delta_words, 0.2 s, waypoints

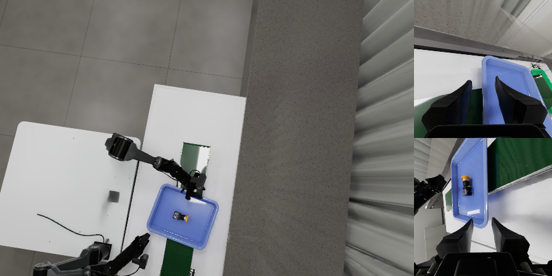R -293 1340 -278, 54 70 47, -25 66 -71, 34. L -31 1349 -68, 57 62 -54, -31 -45 -84, 42. Camera 1487, 0 99 16, 100 0 0

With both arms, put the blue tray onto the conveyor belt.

done
